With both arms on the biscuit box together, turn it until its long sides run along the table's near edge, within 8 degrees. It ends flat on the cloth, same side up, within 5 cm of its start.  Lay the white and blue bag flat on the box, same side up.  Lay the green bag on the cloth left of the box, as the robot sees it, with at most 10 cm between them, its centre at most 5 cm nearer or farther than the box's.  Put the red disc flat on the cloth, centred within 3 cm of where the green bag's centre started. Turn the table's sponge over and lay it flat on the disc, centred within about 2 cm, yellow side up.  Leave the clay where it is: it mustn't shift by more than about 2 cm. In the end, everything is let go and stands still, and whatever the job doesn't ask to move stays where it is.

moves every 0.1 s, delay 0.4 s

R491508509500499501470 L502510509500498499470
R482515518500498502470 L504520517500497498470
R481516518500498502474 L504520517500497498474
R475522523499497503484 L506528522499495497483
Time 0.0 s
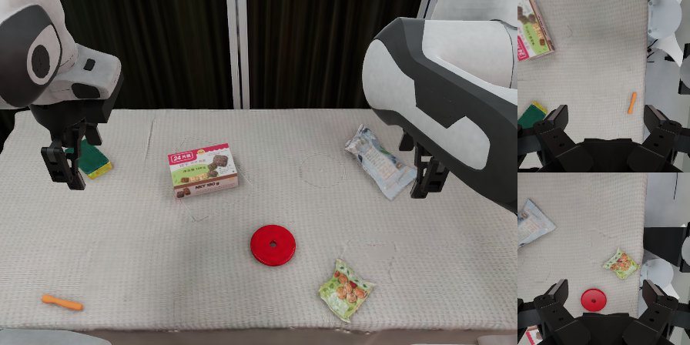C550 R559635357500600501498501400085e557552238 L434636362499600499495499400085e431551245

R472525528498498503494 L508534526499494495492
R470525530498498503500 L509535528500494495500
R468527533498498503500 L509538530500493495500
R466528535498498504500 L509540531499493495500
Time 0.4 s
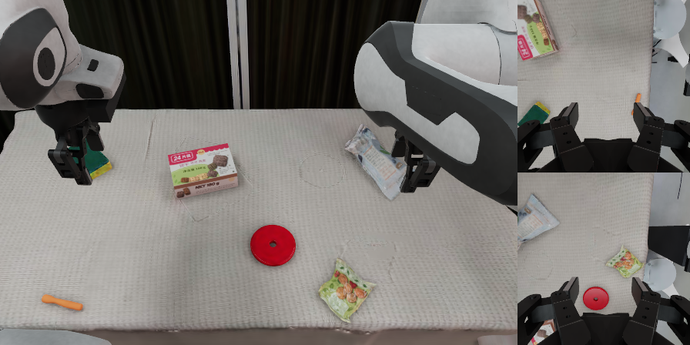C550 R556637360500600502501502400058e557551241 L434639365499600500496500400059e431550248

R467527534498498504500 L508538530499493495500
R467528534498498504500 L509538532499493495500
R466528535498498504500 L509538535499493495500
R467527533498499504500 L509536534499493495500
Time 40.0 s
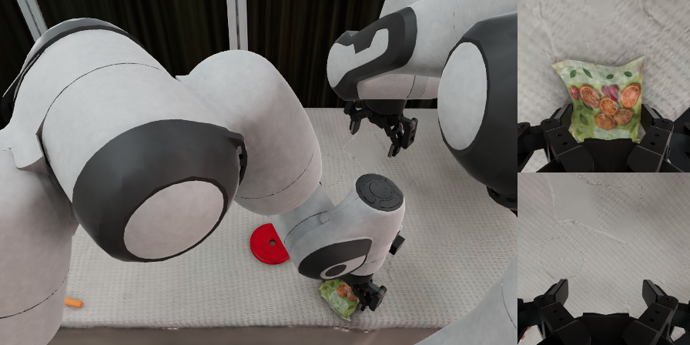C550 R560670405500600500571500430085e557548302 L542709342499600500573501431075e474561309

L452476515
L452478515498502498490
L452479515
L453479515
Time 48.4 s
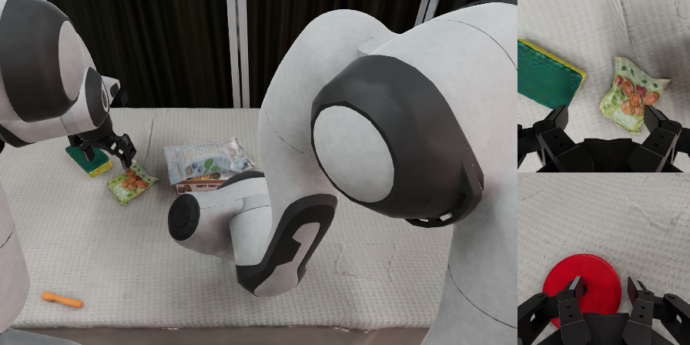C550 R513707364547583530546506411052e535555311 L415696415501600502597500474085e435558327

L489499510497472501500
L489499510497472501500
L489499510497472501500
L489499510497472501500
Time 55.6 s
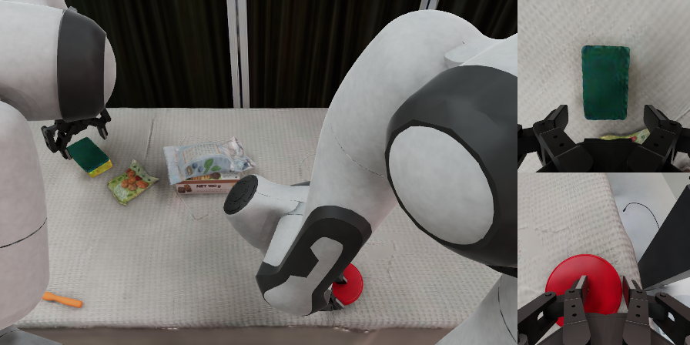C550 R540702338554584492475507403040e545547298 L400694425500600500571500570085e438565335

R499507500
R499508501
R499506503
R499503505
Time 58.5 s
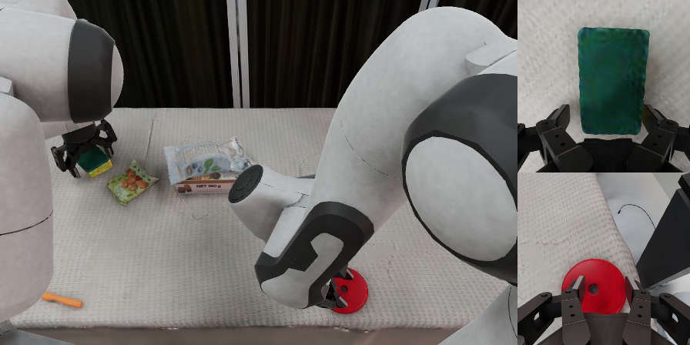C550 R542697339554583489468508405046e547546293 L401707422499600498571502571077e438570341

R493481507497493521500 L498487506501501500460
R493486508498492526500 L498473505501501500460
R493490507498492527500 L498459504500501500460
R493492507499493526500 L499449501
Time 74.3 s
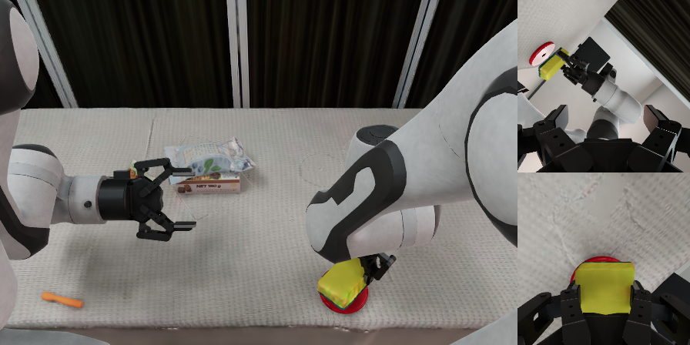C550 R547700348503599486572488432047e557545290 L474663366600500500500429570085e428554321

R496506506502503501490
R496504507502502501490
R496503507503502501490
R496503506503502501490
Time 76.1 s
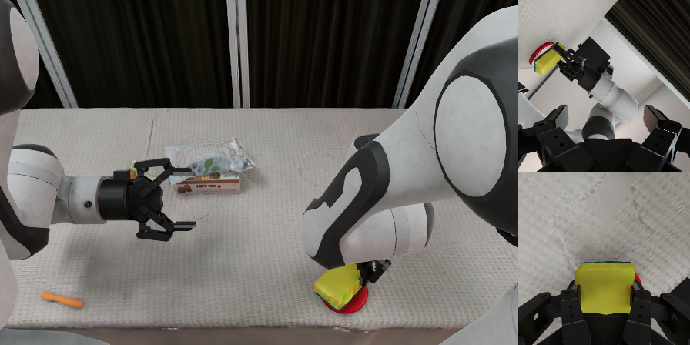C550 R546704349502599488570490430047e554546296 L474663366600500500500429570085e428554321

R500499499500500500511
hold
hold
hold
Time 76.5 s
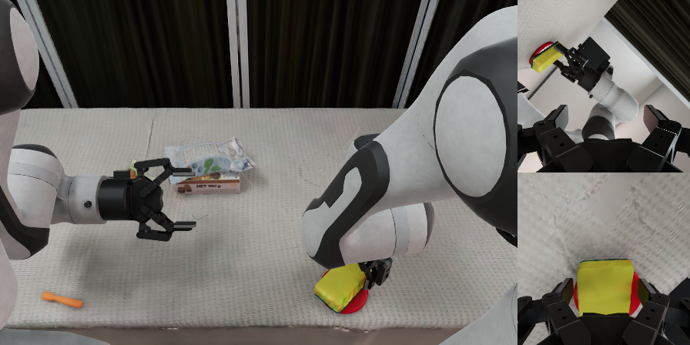C550 R546704349502599488570490430078e554546296 L474663366600500500500429570085e428554321

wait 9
R501494499
R501487499
R501480499
R501474499
R502463499
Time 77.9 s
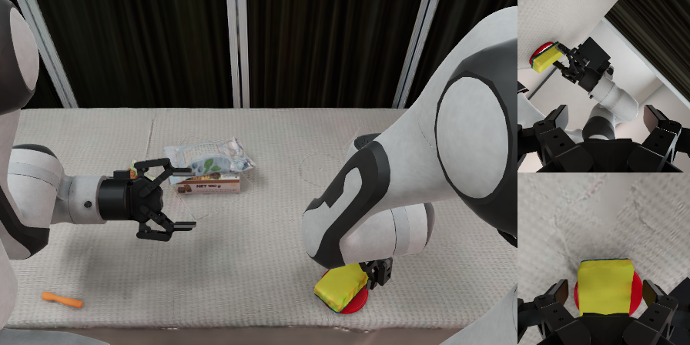C550 R546704349502599488570490430085e554546295 L474663366600500500500429570085e428554321

R504453498
R505447498
R506444499
R506459500
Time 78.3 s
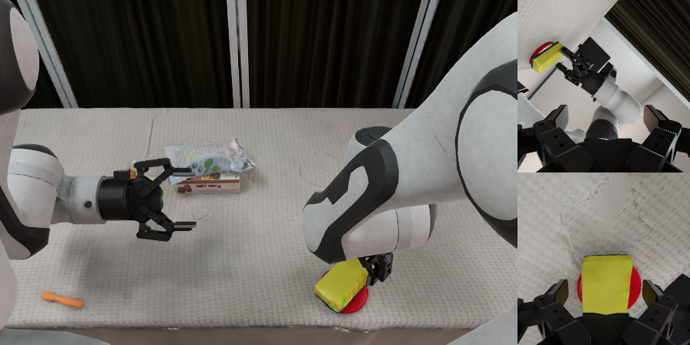C550 R545699350502599488571491430085e556545289 L474663366600500500500429570085e428554321

R507474500500502498500
R507489500500502497500
R508498499499502496500
R508501499499502496500
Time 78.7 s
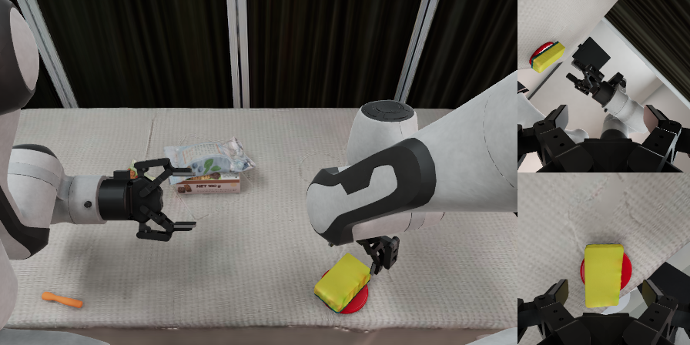C550 R544686349500599488572491431085e562543274 L474663366600500500500429570085e428554321

R508501499498502496500
R506501500499502497500
R503501501
R501500502
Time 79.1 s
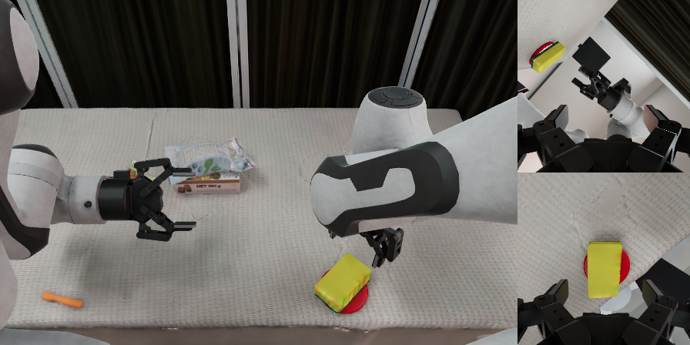C550 R544681349500599489572492431085e564544267 L474663366600500500500429570085e428554321

hold
hold
hold
R500500502
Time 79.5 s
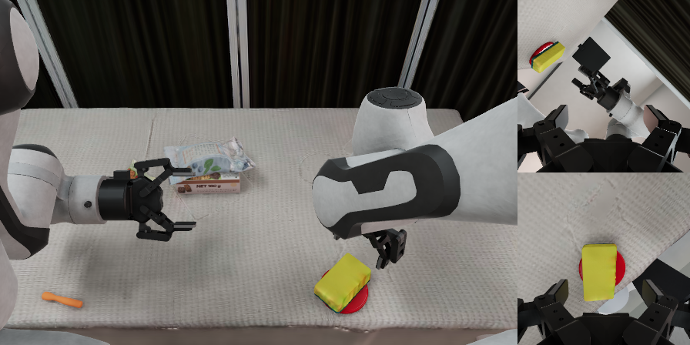C550 R546681349502599488570490430085e564544267 L474663366600500500500429570085e428554321

hold
hold
hold
hold
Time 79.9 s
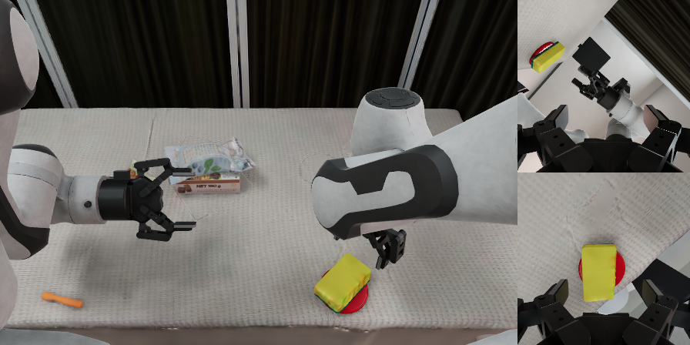C550 R546682349503599488570490429085e563544267 L474663366600500500500429570085e428554321

hold
hold
hold
hold
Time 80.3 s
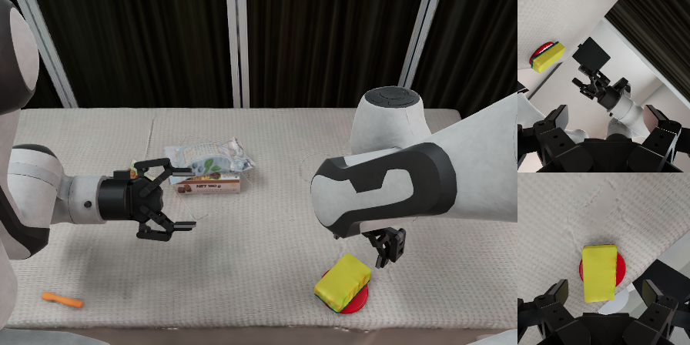C550 R546682349503599488570490429085e563544268 L474663366600500500500429570085e428554321

hold
hold
hold
hold
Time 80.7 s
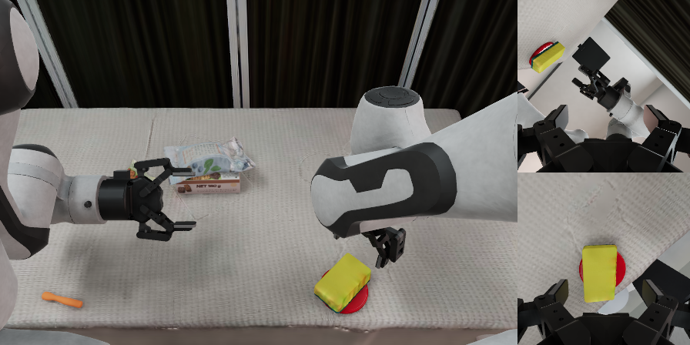C550 R546682349503599488570490429085e563544268 L474663366600500500500428570085e428554321

hold
hold
hold
hold
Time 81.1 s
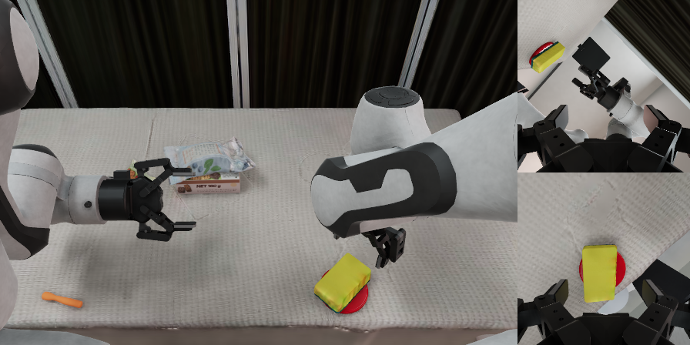C550 R546682349503599488570490429085e563544268 L474663366600500500500429570085e428554321

done
